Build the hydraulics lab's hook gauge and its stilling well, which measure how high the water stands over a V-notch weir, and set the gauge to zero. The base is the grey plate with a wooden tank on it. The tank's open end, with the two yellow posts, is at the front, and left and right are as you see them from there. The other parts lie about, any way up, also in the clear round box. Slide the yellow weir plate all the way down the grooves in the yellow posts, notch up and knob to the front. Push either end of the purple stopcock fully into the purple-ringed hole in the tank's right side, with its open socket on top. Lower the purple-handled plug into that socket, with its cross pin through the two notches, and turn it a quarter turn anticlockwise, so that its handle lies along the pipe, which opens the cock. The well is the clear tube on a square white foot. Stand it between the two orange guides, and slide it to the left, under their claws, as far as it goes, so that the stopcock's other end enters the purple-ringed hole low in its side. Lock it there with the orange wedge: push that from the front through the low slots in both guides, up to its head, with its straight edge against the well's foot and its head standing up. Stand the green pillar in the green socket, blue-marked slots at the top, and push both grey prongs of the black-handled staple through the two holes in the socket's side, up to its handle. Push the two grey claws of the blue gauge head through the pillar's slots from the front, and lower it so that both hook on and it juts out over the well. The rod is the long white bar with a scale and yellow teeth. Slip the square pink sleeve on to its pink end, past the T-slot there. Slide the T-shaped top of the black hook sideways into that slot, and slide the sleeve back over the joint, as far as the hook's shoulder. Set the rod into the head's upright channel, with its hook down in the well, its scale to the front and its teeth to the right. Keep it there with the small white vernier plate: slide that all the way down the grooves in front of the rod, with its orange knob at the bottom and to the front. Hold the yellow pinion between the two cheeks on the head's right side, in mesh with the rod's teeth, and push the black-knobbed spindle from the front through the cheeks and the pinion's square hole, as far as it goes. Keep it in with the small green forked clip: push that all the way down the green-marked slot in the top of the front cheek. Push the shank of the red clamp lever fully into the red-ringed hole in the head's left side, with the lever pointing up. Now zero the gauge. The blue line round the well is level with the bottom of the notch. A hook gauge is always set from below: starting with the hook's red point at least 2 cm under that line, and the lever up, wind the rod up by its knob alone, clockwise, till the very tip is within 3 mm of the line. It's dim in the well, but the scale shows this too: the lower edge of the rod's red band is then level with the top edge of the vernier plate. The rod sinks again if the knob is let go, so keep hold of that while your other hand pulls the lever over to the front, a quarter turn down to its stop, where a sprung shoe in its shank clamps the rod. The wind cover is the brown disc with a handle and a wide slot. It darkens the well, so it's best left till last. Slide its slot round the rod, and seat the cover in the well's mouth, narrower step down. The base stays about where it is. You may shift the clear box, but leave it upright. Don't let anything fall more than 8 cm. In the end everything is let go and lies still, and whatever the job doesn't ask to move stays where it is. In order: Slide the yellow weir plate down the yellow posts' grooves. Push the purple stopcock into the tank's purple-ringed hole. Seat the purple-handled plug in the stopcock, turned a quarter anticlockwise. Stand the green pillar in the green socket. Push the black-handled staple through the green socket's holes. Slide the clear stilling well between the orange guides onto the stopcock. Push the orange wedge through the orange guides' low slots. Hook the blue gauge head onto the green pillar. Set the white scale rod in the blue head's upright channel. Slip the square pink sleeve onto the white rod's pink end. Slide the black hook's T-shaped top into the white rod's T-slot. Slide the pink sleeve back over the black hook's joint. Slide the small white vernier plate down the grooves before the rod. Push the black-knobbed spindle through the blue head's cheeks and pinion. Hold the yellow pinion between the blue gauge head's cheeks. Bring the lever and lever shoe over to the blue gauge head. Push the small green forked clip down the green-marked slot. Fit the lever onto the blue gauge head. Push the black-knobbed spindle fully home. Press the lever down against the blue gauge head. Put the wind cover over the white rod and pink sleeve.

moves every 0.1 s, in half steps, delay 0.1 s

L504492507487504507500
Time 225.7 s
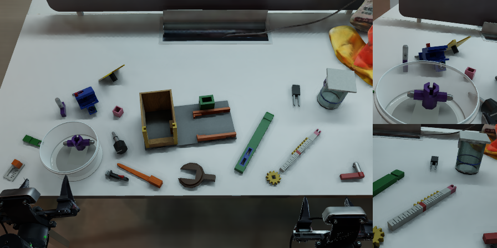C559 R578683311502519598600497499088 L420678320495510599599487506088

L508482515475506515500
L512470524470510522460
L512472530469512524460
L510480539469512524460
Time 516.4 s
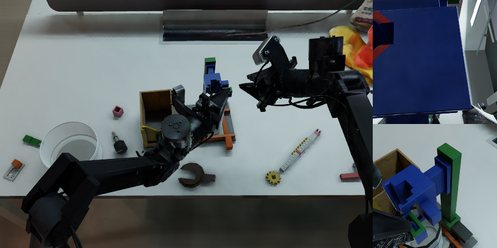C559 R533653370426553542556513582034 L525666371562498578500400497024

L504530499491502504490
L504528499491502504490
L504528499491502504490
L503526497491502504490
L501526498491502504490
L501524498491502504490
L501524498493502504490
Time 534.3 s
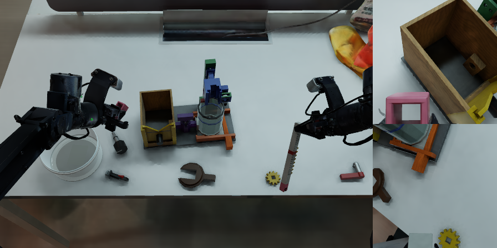C559 R565668347439576524577550539014 L458676365546568557585485449023

R516490514499516504490 L534466473512504482490
R514488515498516509490 L542466461514504480490
R516486514497520511490 L552454452516506475490
R516490513499514504490 L536462472512506481490
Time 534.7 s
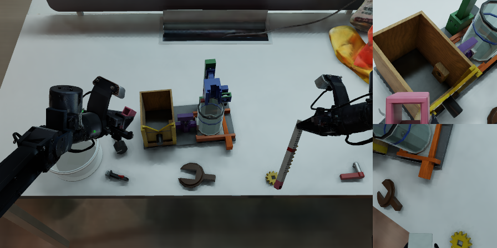C559 R566666348435571526576559529014 L465671357554559560581480445023

R516490513497514505490 L537466474512504481490
R516488513496516509490 L543468464513504478490
R518486514495520514490 L555458455516506475490
R520484514495520514490 L556452461518504473490
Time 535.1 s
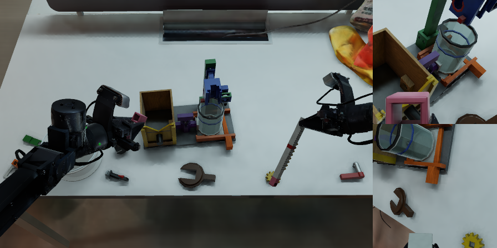C559 R567665349431566528572567519014 L473665350563547562577475441023

R520484514493520514490 L557452463518504473490
R518484512493518514490 L555454465518502475490
R518486512493518512490 L556452469518502475490
R519484512493518514490 L559452473518502473490
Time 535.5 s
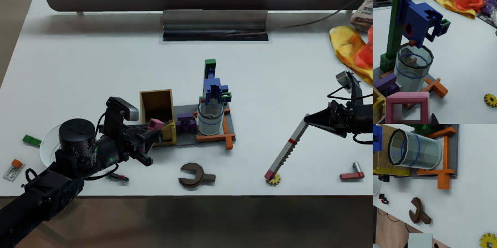C559 R569662350426559532564577505014 L484658342572530563570470435023

R519484512493518514490 L559452473518502473490
R515490511498512507490 L535464485512500482490
R517492510495512505490 L538464488512500482490
R517488510494514510490 L550464485514500480490
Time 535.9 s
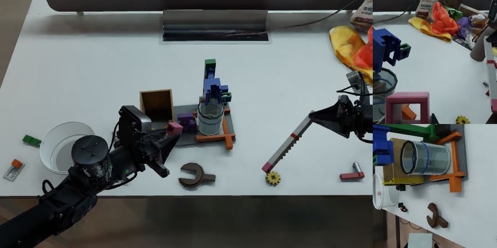C559 R571660350423553535555583495014 L494652336576516563564467431023

R519486512493516514490 L566458477516504475490
R517488510498512507490 L540468488510500483490
R517490508496512507490 L541470492510500483490
R518488508494512510490 L553468491512500481490
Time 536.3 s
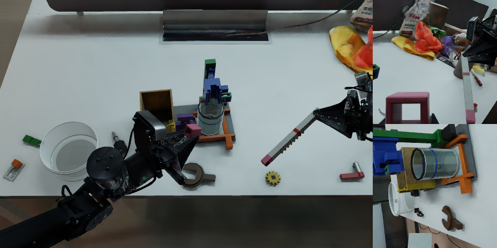C559 R572658351421547538545588486014 L504647333579503562559465427023

R521484509493514514490 L570462484514504476490
R517490508496510507490 L544464493512500481490
R517488508496510509490 L545468499512500482490
R518486508495512512490 L560472499512500481490
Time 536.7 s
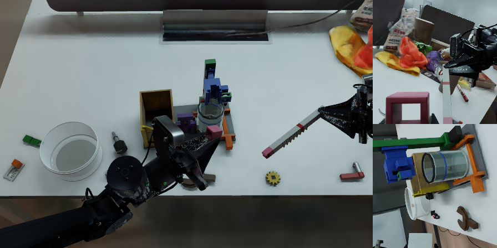C559 R574656352418541541535591478014 L514644330580491560553464423023

R523484509494514516490 L575474495513502478490
R518490508496510507490 L547476496510500483490
R518488506494510510490 L543484506511500485490
R520486505493510512490 L550492510511500485490
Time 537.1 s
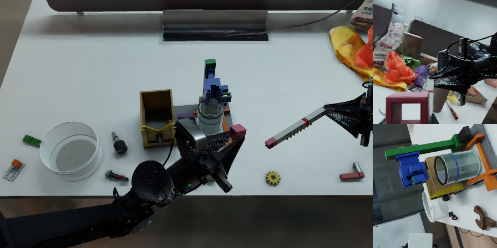C559 R577654352417534544522593471014 L526641330580481557549464420023

R522484505493512514490 L554502511509500485490
R518490506496508507490 L534496504506500490490
R516488504496508509490 L523492509506500492490
R517484504497508511490 L521496511504498493490
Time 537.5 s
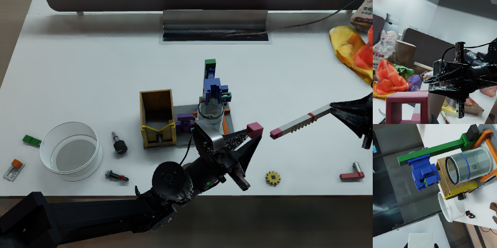C559 R579652352416527547510593464014 L534643331579474556546464419023

R519486503495508512490 L523504511505500495490
R517488504496508507490 L521504509
R514492505499506502490 L514496505
R507494504 L511496503
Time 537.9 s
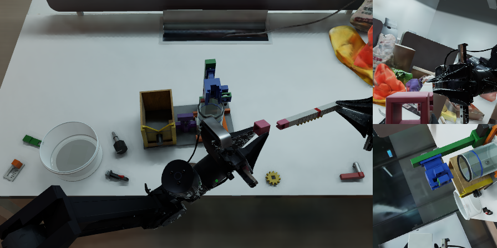C559 R582651352416521550499591459014 L538644334578472556545464418023

R505494503505502495490 L514496505
R504496501504500493490 L516496506
R504494501506500490490 L516498506
R505494503506500490490 L514500505
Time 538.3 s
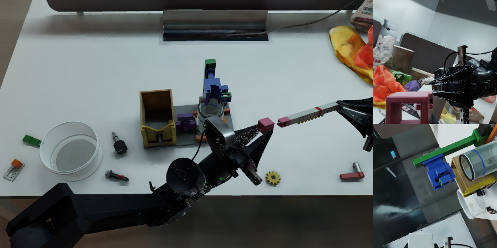C559 R582650352416520550497591459014 L540644335578471555545464418023

R505500503504502493490 L509500502
R504500501502502493490 L504500501
hold
hold
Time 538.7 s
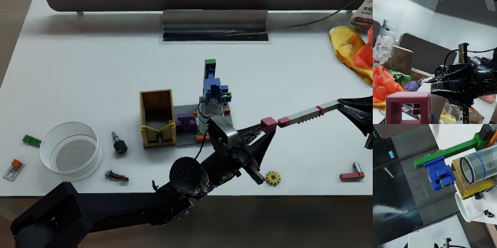C559 R582650353416521551500592461014 L541644335578471555545465418023

hold
hold
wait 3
L504500499
L506502499500498500490
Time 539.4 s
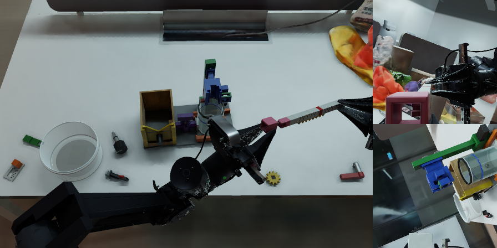C559 R582650353417522551500592460014 L542644335578471555545465418023

L507504496
L506504499498496500490
hold
hold
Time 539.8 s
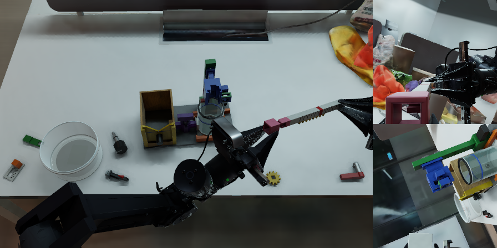C559 R582650353417522551500592460014 L543645335577471556546465419023

hold
hold
L498500499
L493498498
L496498499
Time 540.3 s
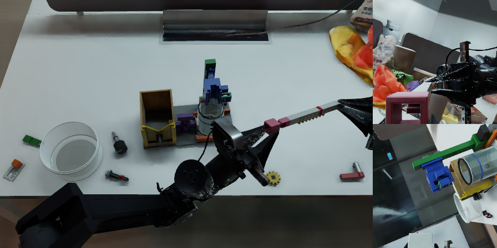C559 R582650353417522551500592460014 L543645335577472557547465419023

L498496500
L502496501
L505496503
L507498504
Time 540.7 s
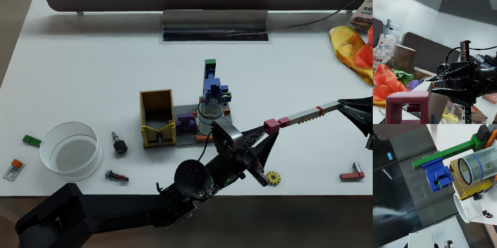C559 R582650353417522551500592460014 L543645335577471557547465419023

L510504506
L512504505
L512502505
L512502505
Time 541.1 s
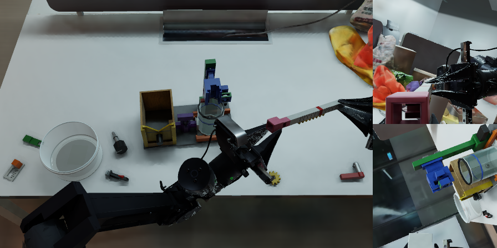C559 R582650353417522551500592460014 L545645336577471557547465419023

L511502503
L505502503
hold
hold
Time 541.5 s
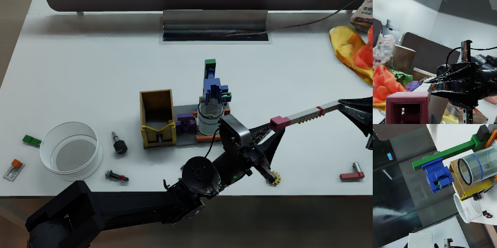C559 R583650353417522551500592460014 L547645336577471557547465419023

hold
L512502505
L519502510
L519504510500500498490
L515502509
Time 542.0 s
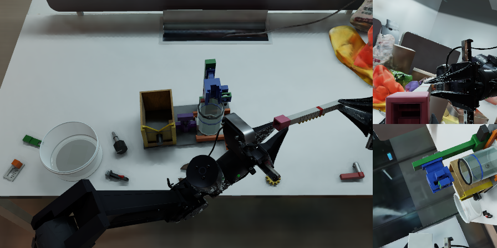C559 R583650353417522551500592460014 L549646337577471557546465419023

L512500507
L512500507
L512500507
L507500504
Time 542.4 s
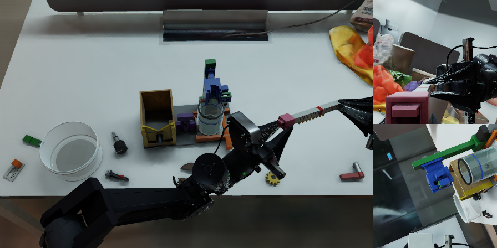C559 R583650353417522551500592460014 L552647339577471557546465419023

L507498504
L510500506
L505500505
L500498502
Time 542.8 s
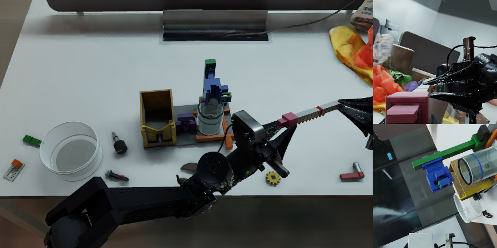C559 R583650353417522551500592460014 L553647339577471557546464419023

hold
hold
L500498500500500498518
L498498500500500498518
L498498500500500498515
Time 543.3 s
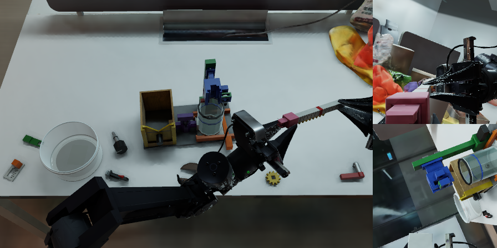C559 R583650353417522551500592460014 L553647340577471557546464419031

hold
hold
hold
hold
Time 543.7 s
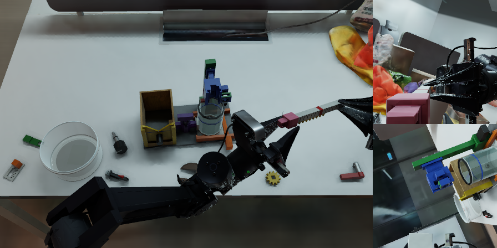C559 R583650353417522551500592460014 L553647340577471557546464419039

hold
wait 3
L484508487
L467516475
L453516469492500502484
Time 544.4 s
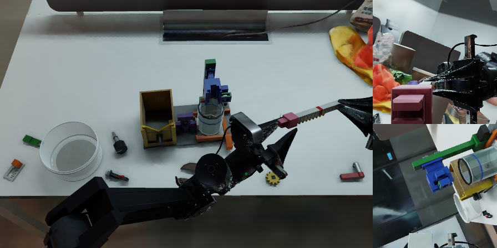C559 R583650353417522551500592460014 L552649338577472557547464419039

L446510466488500501484
L466512486474498503491
L487518507465498507500
L497526519457496511500
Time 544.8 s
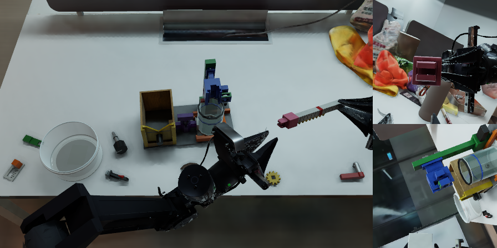C559 R583650353417522551500592460014 L544652334577480560548456424024

L497530521458494513500
L495530522457492511500
L491530521457490511500
L485532520457488511500
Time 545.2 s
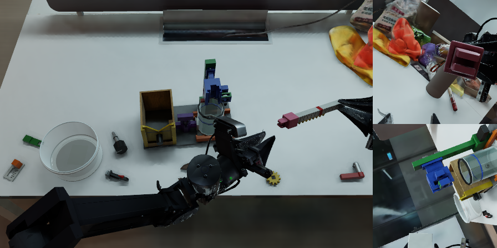C559 R583650353417522551500592460014 L544657337576501565553442439024

L482532517458486513500
L477532514458486513500
L472532511460484512500
L467534508459482510500
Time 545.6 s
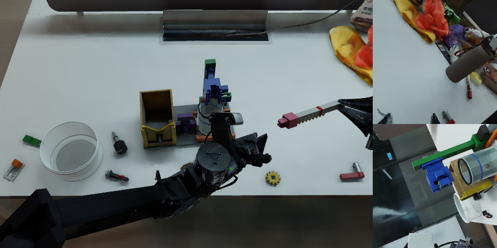C559 R583650353417522551500592460014 L540663340570523568562433460024

L465534507462480512500
L458534505462478512500
L455532503464476513500
L449532501464474513500
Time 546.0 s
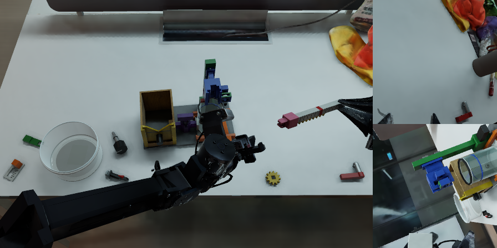C559 R583650353417522551500592460014 L534669341559544568570430484024

L446532497464472513500
L443532494467472515500
L438530493469470516500
L436530491471468516500
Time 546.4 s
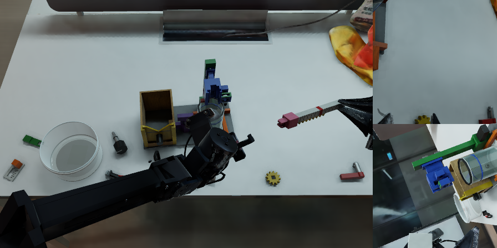C559 R583650353417522551500592460014 L525675341544562565576436511024

L434532490471468518500
L431532489471468518500
L429534487472466519500
L426534484474464521500
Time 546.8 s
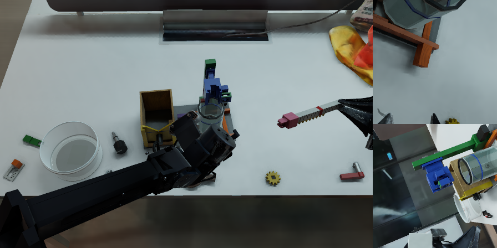C559 R583650353417522551500592460014 L515679339526576559576446535024

L423532482477464522500
L421530483477464524500
L421528481480464526500
L421528481482464525500
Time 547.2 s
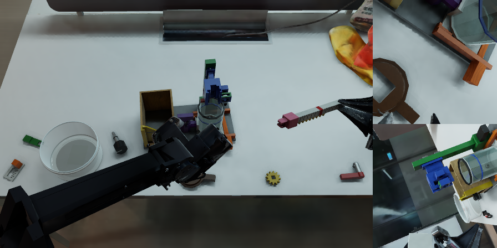C559 R583650353417522551500592460014 L503684336505586551571461558024

L420526479482464527500
L423524480485464529500
L420522479485464531500
L422522478487464530500
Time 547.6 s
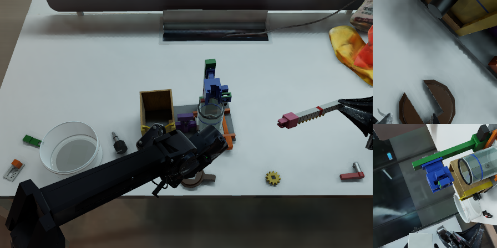C559 R583650353417522551500592460014 L491688334483590541561477576024

L425520480489466532500
L447512485493478522500
L451510488495480522500
L452510489496480524500
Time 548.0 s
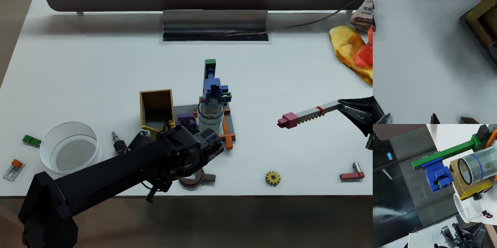C559 R583650353417522551500592460014 L482692331466589531548488587024

L449512486494480526500
L462504489495488520500
L467500492496490516500
L469502491498490517500
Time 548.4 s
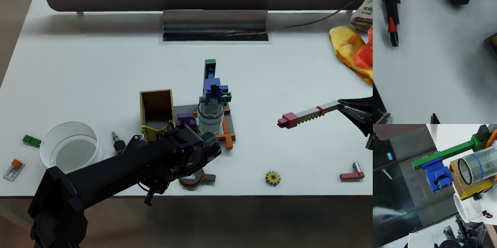C559 R583650353417522551500592460014 L477695330455586525540494592024

L468504489496490517500
L469502491496492517500
L471502493498492515500
L471502493498494515500
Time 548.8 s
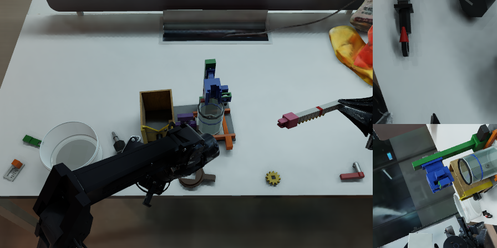C559 R583650353417522551500592460014 L474696330450584521534496594024

L471502493496494517500
L475498492496496516500
L482494492497498511500
L484492494498500509500
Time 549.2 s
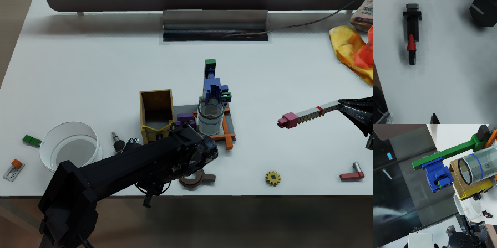C559 R583650353417522551500592460014 L472698329446582519530498595024

L486492493498502509500
L486492493498502509500
L484492496498500509500
L489494497498500507500
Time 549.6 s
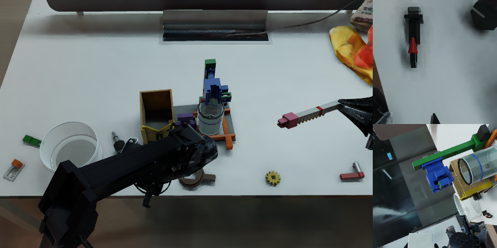C559 R583650353417522551500592460014 L471697329444581519530499595024

L493496498
hold
hold
hold
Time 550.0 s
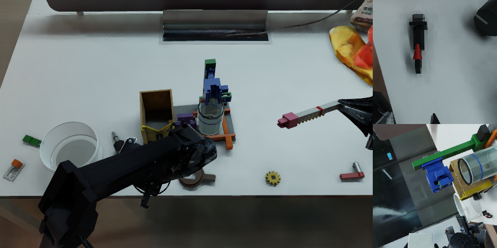C559 R583650353417522551500592460014 L470697329443580518530500595024

L483524504
L467542508
L468546512
L479534516
L485528514
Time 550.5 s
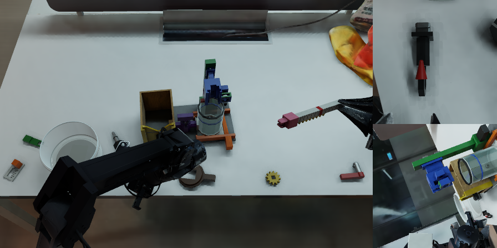C559 R583650353417522551500592460014 L464704329441579516529502596024

L486524512
L492514508
L494510508
L494508508
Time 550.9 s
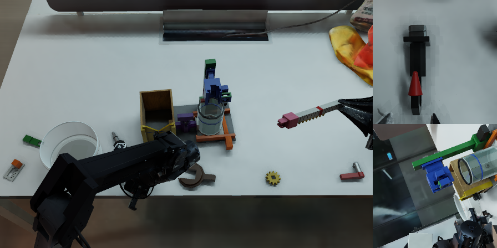C559 R583650353417522551500592460014 L461708331442579517530502595024

L493510506
L495508505
L495508505
L493510506
